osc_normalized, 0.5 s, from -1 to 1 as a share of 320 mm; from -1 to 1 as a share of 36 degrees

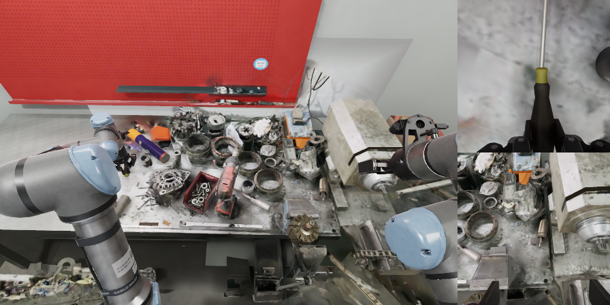R 375 -412 441, 51 -1 -86, 1 -100 1, 87. L 618 478 59, 0 0 -100, 40 -92 0, 25. Camera -52 -24 959, 67 3 -74, 5 -100 1

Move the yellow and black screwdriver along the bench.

[0.000, 0.000, 0.000, 0.000, 0.000, 0.000, -0.99, -0.001, -0.001, -0.003, 0.000, -0.002, 0.002, 1.00]
